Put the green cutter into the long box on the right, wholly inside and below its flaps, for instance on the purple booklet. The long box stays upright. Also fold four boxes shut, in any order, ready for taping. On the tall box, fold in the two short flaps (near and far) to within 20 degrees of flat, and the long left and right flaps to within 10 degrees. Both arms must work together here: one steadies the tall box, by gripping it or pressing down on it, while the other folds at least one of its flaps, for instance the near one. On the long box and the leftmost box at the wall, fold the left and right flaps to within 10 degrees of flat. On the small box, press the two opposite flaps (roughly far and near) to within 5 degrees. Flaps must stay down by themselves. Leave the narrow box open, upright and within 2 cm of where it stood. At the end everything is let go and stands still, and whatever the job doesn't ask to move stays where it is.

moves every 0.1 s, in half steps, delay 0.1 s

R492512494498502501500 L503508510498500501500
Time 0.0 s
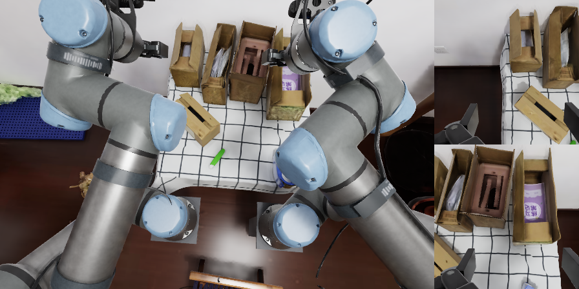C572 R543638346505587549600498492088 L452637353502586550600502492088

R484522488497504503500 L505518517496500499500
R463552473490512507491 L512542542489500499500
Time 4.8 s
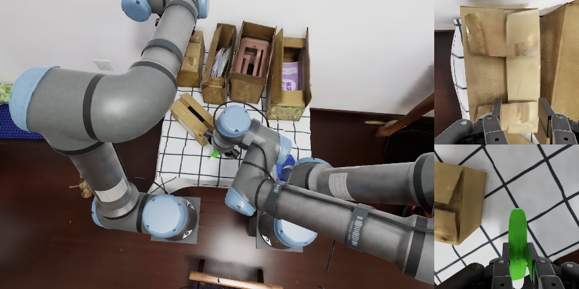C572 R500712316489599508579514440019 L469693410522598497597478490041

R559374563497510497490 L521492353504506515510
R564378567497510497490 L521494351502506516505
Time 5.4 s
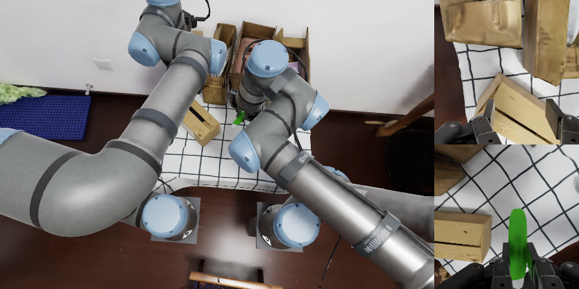C572 R523682334493600505573509432019 L474693369507600499598493483056

R639490559497510497490 L514560394503506512500
R639502561497510497490 L511576418503504510500
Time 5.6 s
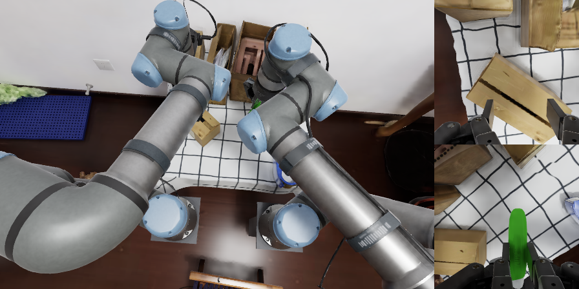C572 R536681339495600505570507429019 L476698358503600500598497481058

R626514579495510497490 L506568453
R614514597497510497490 L505546467
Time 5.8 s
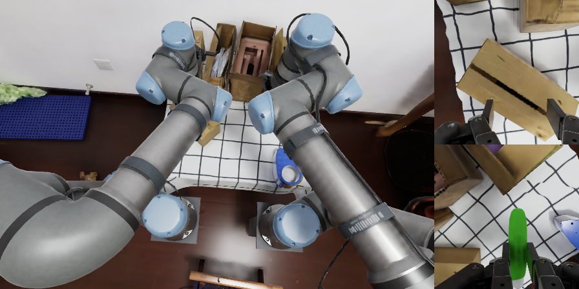C572 R545682344496600504569506428019 L476704353501600500598499481058

R589518620497508497490 L503518489
R574520631497508497490 L500506494
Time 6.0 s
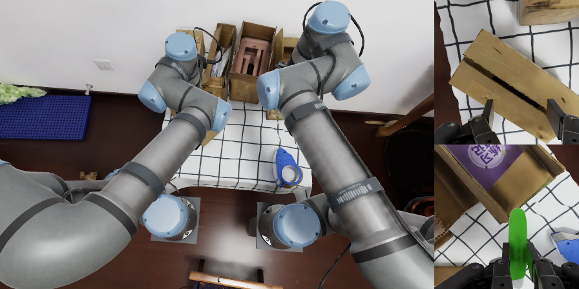C572 R557684356497600503566504425020 L477708351500600500598500481058

R558520642497508497490 L500498500
R556520642497508497490
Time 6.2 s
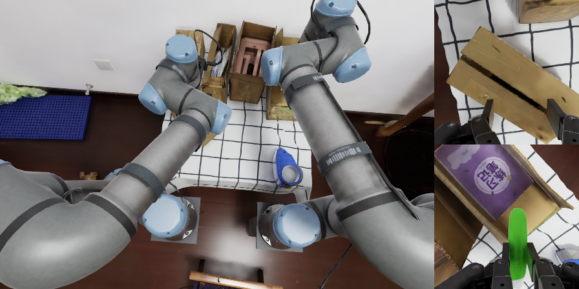C572 R563685369498600502564503423020 L477708351501600500598500481058

R549518632497508497490
R545518616497508497490
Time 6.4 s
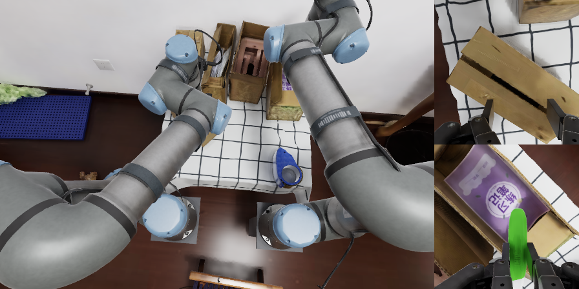C572 R567687382499600501562501422020 L477708351501600500598500481058

R531512581498506499490
R521508554
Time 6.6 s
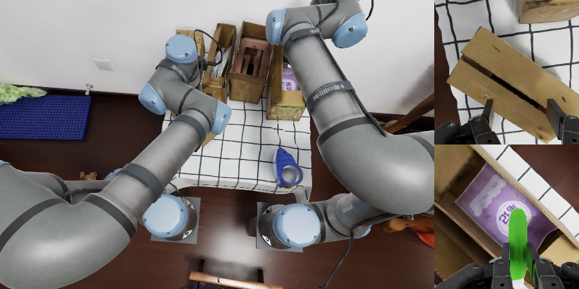C572 R571688391500600500560500420020 L477708351501600500598500481058

R508504523
R503502510
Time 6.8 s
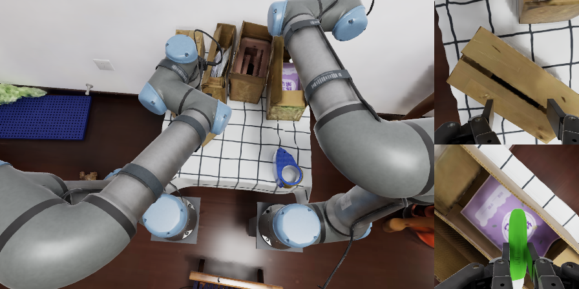C572 R572689394500600500560500420020 L477708351501600500598500481058

hold
hold
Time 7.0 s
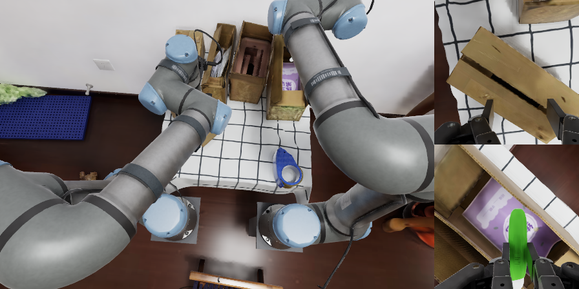C572 R572689394500600500560500420020 L477708351501600500598500481058

R500512500 L500514500
R500526500 L500528500
R500556500 L500546500
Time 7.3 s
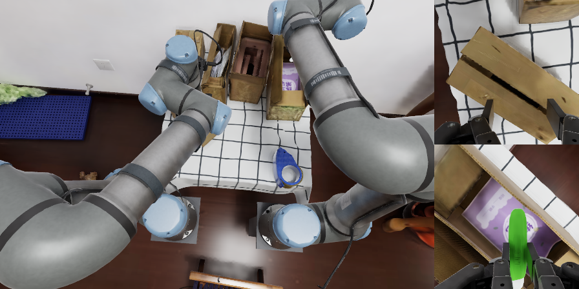C572 R572690394500600500560500420020 L477709351501600501598500481058

R500574500 L500550500
R500588500499510498490 L500546500
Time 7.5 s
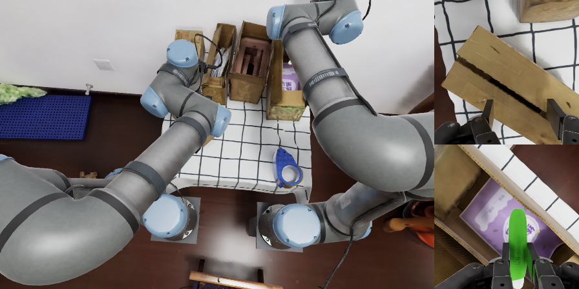C572 R572697394500600500560500420020 L477715351501600501598500481058

R498586501499520498490 L500536500
R496580501500540500490 L500526500
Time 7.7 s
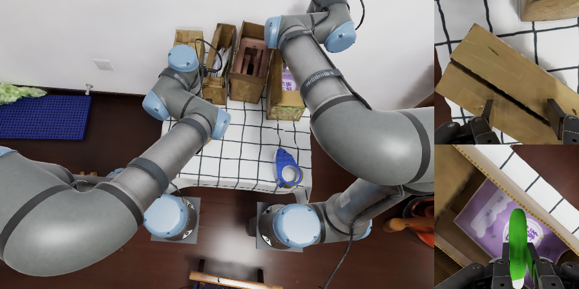C572 R572703394500600500557500418020 L477718351501600501598500481058

R496572501500552500490 L499520498
R496564499500550500490 L500514500
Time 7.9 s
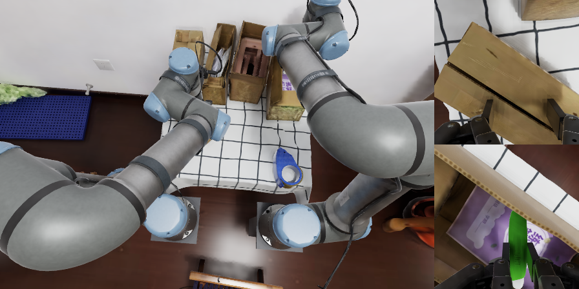C572 R571712394500600500542500409020 L477720351501600501598500481058

R496558499500536500490 L500510500
R496552499500520500490 L500506500
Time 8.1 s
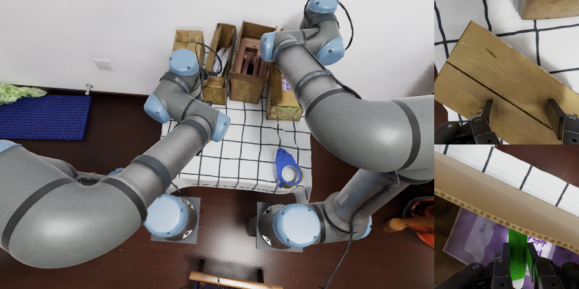C572 R571716394500600500532500405020 L477721350501600501598500481058

R496548501500512500490 L499504498
R498540501500508500490 L500504500
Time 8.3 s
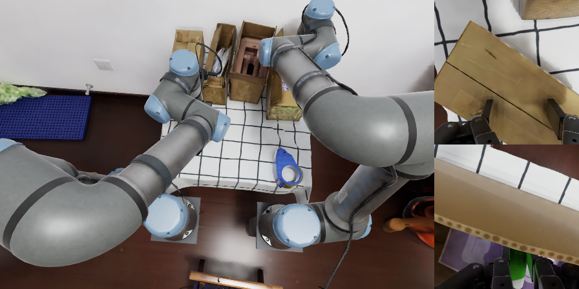C572 R571720394500600500526500403020 L477721350501600501598500481058

R498532501500506500490 L500504500
R498518501500504500521 L500504500
